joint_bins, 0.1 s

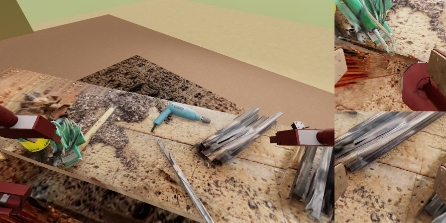R joints 142 -65 -83 -117 31 132 9, 451 -413 264, 53 1 -85, -2 -100 -2, 74. L joints 28 77 -68 -109 -37 139 -39, 447 417 270, 28 0 -96, -1 -100 0, 74. Base. Camera 129 0 728, 70 0 -71, 0 -100 1

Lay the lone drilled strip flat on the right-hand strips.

128 128 128 128 128 128 128 255 128 128 128 128 128 128 128 255 129 128 128
